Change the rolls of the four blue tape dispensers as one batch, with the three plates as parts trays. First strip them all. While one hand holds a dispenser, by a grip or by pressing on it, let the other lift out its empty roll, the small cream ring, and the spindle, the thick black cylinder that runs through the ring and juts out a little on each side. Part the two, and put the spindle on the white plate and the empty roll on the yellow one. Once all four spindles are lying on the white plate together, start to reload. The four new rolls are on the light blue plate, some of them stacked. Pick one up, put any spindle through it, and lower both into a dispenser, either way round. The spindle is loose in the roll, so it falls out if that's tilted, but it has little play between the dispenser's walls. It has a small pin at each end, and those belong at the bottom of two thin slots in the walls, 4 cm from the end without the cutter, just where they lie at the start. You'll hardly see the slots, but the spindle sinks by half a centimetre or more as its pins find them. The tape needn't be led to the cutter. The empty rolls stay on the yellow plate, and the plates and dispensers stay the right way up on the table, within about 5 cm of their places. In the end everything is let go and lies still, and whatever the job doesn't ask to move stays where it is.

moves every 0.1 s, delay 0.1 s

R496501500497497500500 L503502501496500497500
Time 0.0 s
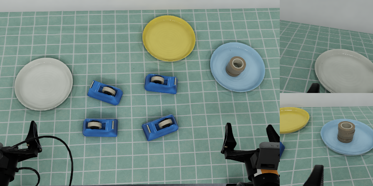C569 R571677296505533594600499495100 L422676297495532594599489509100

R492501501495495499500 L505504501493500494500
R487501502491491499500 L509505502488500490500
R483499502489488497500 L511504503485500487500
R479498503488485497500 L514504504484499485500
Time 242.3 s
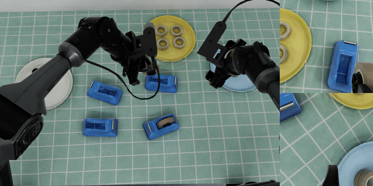C569 R560687346493591540554470578072 L510679338556583504505501400011

R535518505482504496500 L516506499499513499490
R534518505482504497500 L515507498499513499490
R533517504482503497500 L513507498499512499490
R523514500486502498500 L509503496499509499490
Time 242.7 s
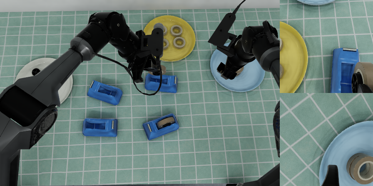C569 R570691350498597525557481580072 L514683340556583496493501400011

R519513498488502499500 L506505497499505498490
R517513499489501499500 L504506498499502498490
R517513499489501499500 L503507499
R515512498490501499500 L502509499
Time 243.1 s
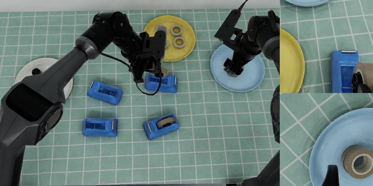C569 R575693352499599516557487581072 L515686340557582494488501401012

R513511496491501500500 L501508500
R512510496492501500500 L501507500
R511510497492501500500 L501506500
R511509497492502499500 L500506500
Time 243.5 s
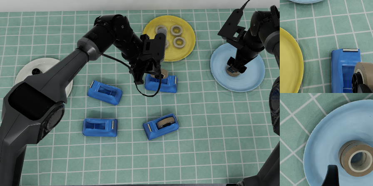C569 R578695353499599511558492581072 L515689340557582493488500401012

R511509496492502499500 L500506501
R509508495494501500500 L500504500
R507506494495501500500
R505505494496501500500
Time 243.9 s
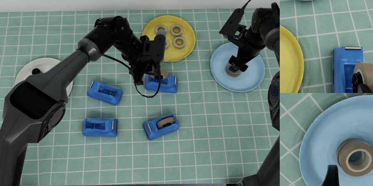C569 R579697354499600507558495581072 L515691340557582493488500401012

R504504494496501499500
R504504494496501499500
R504504494496501499500
R504504495497501500500
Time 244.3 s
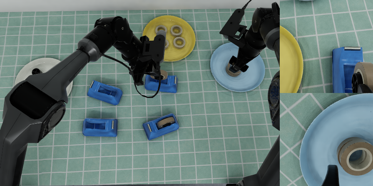C569 R579697353499600505558496581072 L515691340557582493488500401012

R504502497
R503501499
hold
hold
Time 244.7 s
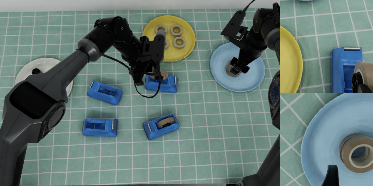C569 R580698352499600504559498581072 L515691340557582493488499401012

hold
L500503501
L500506502
L499508503
L500509503
L500511503
